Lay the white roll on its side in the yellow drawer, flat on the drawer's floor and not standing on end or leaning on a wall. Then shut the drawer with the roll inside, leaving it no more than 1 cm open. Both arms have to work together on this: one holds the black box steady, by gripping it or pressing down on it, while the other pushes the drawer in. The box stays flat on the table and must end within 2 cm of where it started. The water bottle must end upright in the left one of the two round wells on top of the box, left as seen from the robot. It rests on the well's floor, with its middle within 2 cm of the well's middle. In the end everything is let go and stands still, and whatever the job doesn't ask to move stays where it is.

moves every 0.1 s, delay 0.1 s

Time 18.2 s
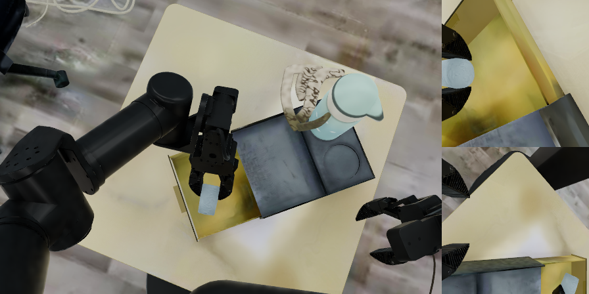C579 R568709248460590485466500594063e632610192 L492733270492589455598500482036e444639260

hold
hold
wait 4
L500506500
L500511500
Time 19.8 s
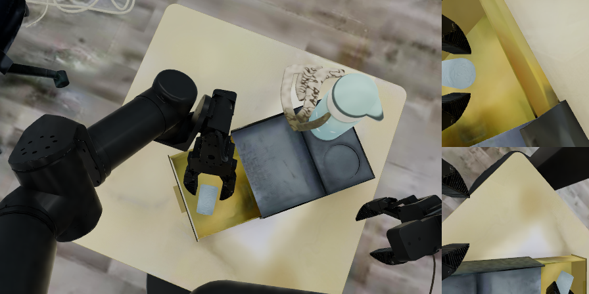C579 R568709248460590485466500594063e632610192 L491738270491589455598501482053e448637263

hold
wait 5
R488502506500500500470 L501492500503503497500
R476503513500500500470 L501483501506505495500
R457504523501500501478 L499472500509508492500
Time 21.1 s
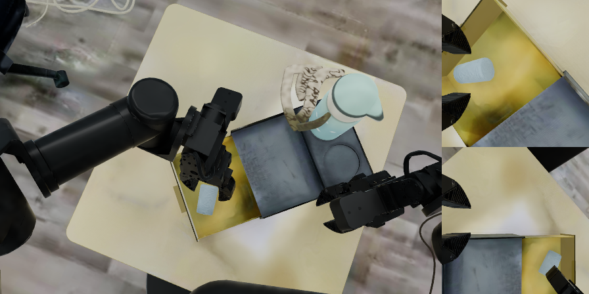C579 R547713259461591486466500594034e620630200 L491723271501597475592489463053e424634258

R481520511 L485482502515514487460
R493525504 L481490502515513487460
R496525501 L477493502514513488475
R499515499500501500467 L476496501514513488488
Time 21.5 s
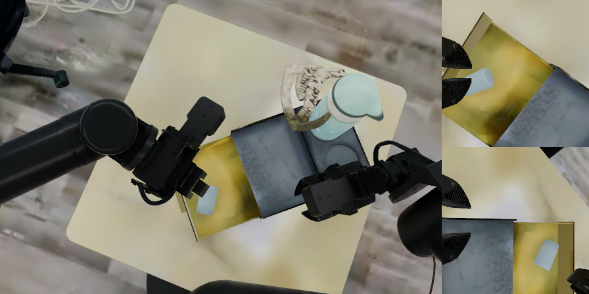C579 R540721264460591486466500594033e612638204 L484718273517598496580483442007e407627250

R500505499500501500467 L476497502515513488500
R499501500500500500478 L475499500514513488500
L475501499514513488500
L474507496513513489500
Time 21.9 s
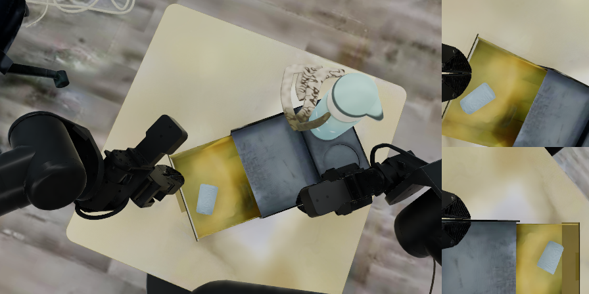C579 R540724263460591486467500594003e611638204 L475717276537592513564485424000e391616237

L474511494512513489500
L473518495513513489500
L471525497513512490500
L478531497510511492500
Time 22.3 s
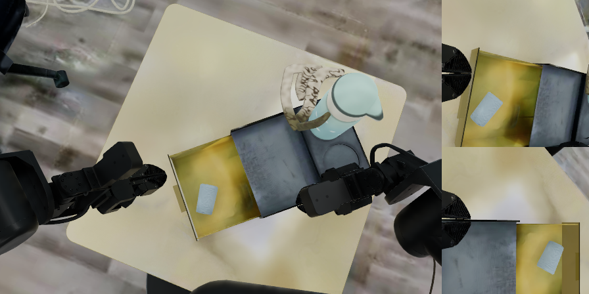C579 R540724263460591486467500594003e611639204 L467721278557579522545493411000e384609228

L485533501509509493500
L502529504506505495500
L510527505502502498500e517529499
L511513504e510518497
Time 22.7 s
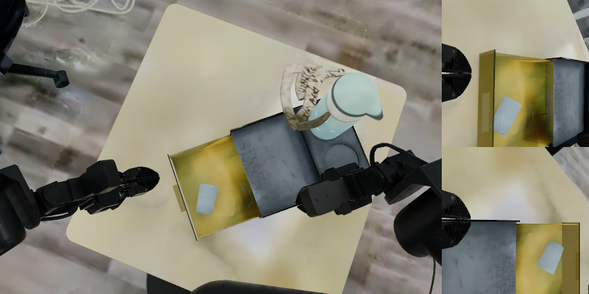C579 R540724263460591486467500594003e611639204 L464732279566571524534500406000e388617227

L501503503
L497500501
hold
L498500501
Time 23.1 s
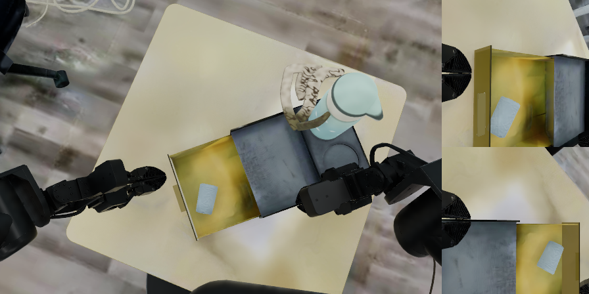C579 R540724263460591486467500594003e611639204 L466734279567570524534500406000e390621226

L498500501
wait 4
L507500504
L514501507
L524499510
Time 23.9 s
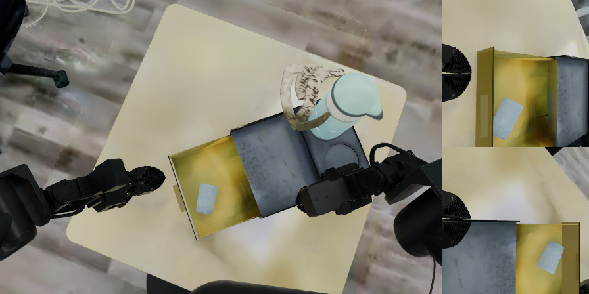C579 R540724263460591486467500594003e611639204 L466735280566571523534500406000e391621227

L525498511
L532497514
L539497517
L545495518
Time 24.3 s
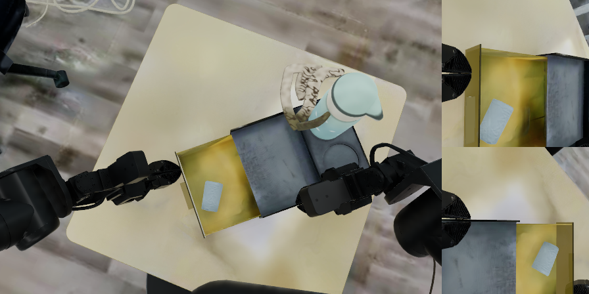C579 R540724263460591486467500594003e611639204 L476736283566572523534499406000e394625229

L544496517
L542496517
L542496517
L533496514e518515505
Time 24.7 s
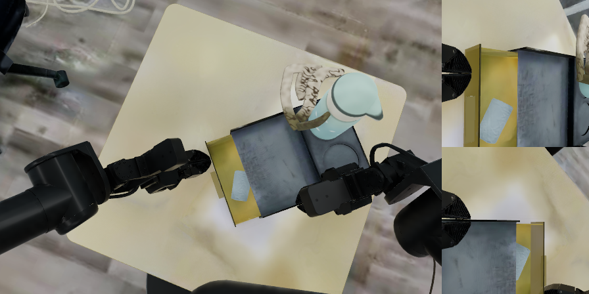C579 R540724263460591486467500594003e611639204 L492736289566571523533499406000e401632234

L525496511e514512502
L518498507
L518499506
L511499505
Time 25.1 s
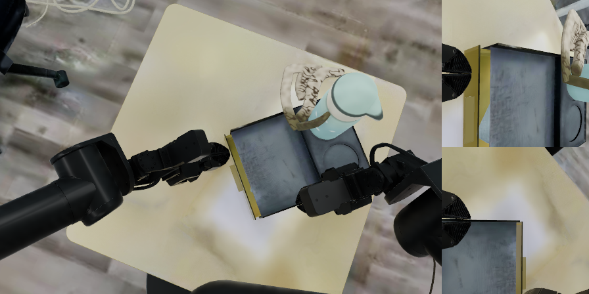C579 R540724263460591486467500594003e611639204 L502735292567571523534500406000e407636235

L505498503
L502499502
L502499502
L502499502
L502499501
L502499501
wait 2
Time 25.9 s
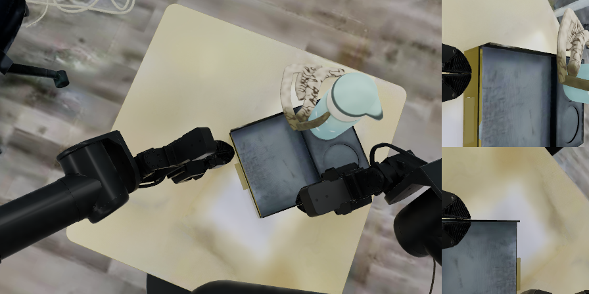C579 R540724263460591486467500594003e611639204 L503735293567571523533500406000e408636236

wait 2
R500500500500500500534 L490496496
R500500500500500500534 L479493492
R500500499500500500527 L471489489500500501540
R500500499500500500511 L472483489500500501540
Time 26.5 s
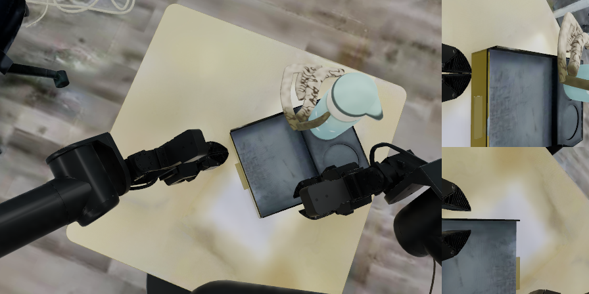C579 R540724264460591486467500594030e611639204 L498733292567571524533500406004e404633235

R500489499 L473478490500500500540
R500479499 L473476490500500500540
R504471490500500500540 L476477491500500500540
R508468479500500500540 L480479492500500500540
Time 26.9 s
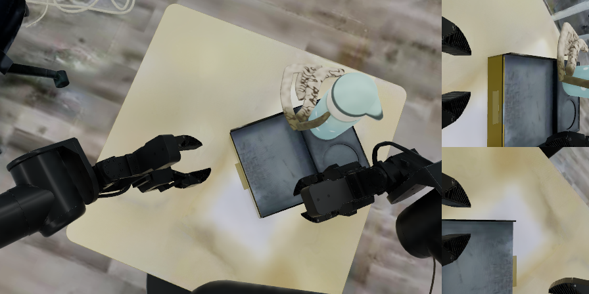C579 R540718263460591486467500594041e613637203 L488724288566571524533500406057e394625231

R512476466500500500540 L488488495500500500540
R515485459500500500540 L496496498500500500529
R514492462499500500531 L500500499499500500517
R511493470499500500519 L499500499499500500506
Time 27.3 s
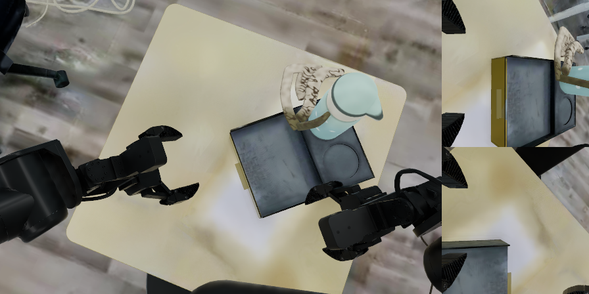C579 R545710250460591487467499594092e621628195 L484720286566571524533501406102e390620229

R506496484499500500508
R502498494
hold
hold
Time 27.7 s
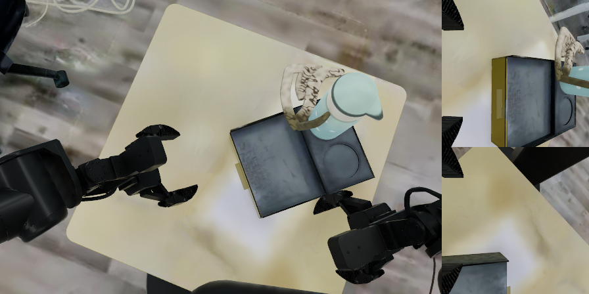C579 R547709245460591486467500594106e624622191 L484720286566571524533500406106e390620229

hold
hold
hold
hold
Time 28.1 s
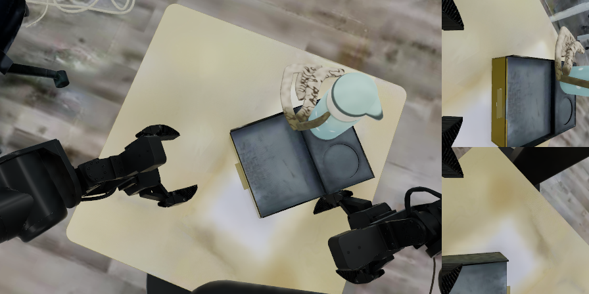C579 R547709245460591486467500594106e624622191 L484720286566571523533500406106e390620229

hold
hold
hold
hold
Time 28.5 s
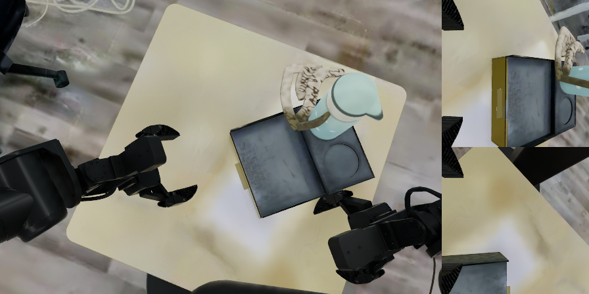C579 R547709245460591486467500594106e624622191 L484720286566571523533500406106e390620229

hold
hold
hold
hold
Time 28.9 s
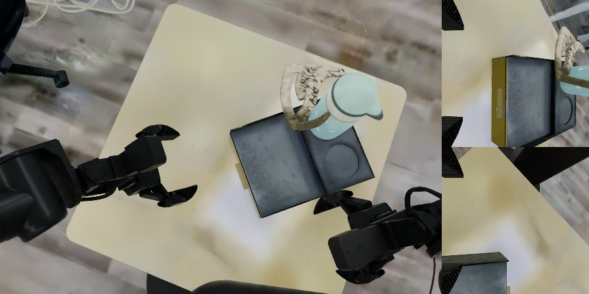C579 R547709245460591486467500594106e624622191 L484720286566571523533500406106e390620229

done
